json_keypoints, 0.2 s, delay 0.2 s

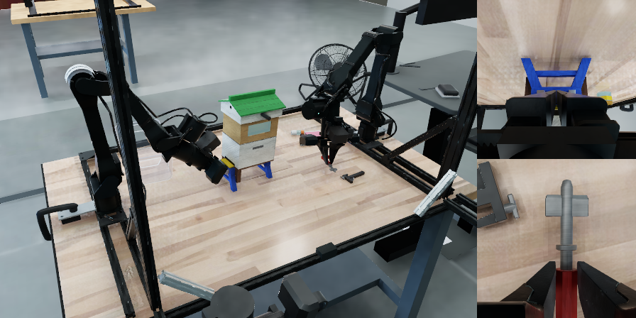R -82 -228 48, -29 12 -95, 24 97 5, 11. L 12 116 64, 8 -77 -64, 99 10 0, 0. Camera -937 524 731, 76 -38 -52, -44 -90 0
{"right": {"points": [-47.5, -242.7, 162.1, -85.9, -243.1, 47.3, -78.5, -212.6, 49.1]}, "left": {"points": [2.0, 208.2, 140.3, 21.8, 117.3, 63.9, 1.9, 115.2, 63.8]}}

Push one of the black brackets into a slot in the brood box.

{"right": {"points": [-28.8, -233.4, 132.1, -66.2, -227.6, 17.8, -58.6, -209.1, 18.0]}, "left": {"points": [2.2, 208.0, 140.5, 22.2, 117.2, 64.0, 2.0, 115.0, 63.9]}}
